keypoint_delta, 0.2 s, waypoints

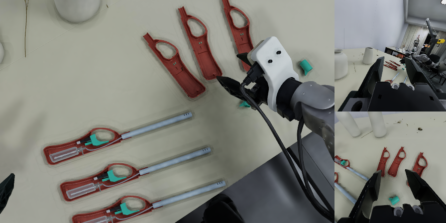R 107 754 245, -68 51 53, 68 14 72, 49. L -222 618 65, 57 -22 79, 74 -27 -61, 45. Camera 827, 0 97 22, 100 0 0

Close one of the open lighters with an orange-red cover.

R499510498528515535539509511 L518497506489467493502471492
